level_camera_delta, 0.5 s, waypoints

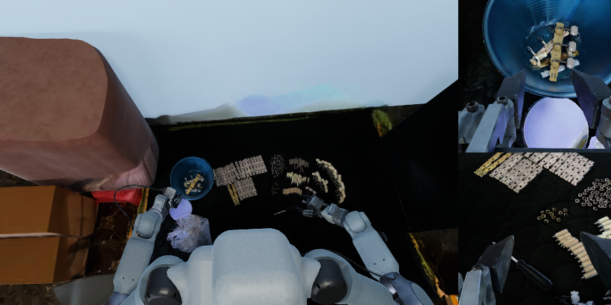R 354 1390 240, -60 68 42, 53 -6 84, 63. L -239 1360 279, 22 78 59, 92 3 -38, 41. Camera 1551, 1 94 33, 100 -1 0

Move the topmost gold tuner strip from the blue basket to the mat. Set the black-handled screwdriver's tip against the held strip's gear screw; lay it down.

R500535500496459490480 L540530540481513507485
